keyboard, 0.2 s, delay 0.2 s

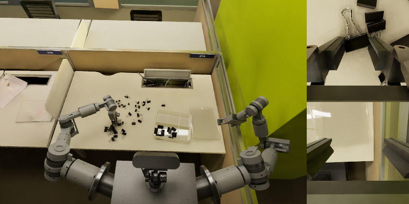R 506 1165 562, -2 97 24, 100 4 -7, 74. L -310 1416 713, 0 100 1, 4 1 -100, 37. Camera 1437, 1 84 54, 100 -1 0

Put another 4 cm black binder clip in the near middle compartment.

L> a1 r24 s2 x8
